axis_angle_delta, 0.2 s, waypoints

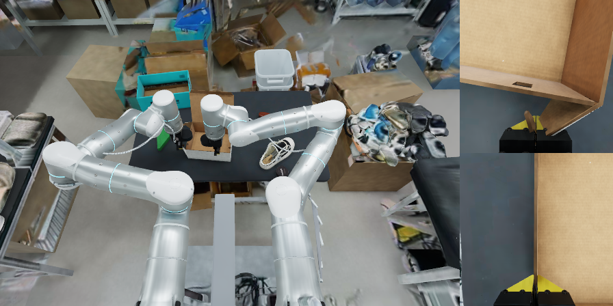R 619 76 92, 1 1 -100, 99 -11 1, 3. L 674 305 65, 0 1 -100, -100 -6 0, 0. Camera -117 -18 1266, 53 2 -85, 0 -100 -2

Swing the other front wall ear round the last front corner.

right position: 0.0 -0.2 -0.4; rotation: -0.71 0.65 -0.26 0.5; gripper: 0.0
left position: 0.2 -0.3 0.0; rotation: -0.28 0.03 -0.96 1.6
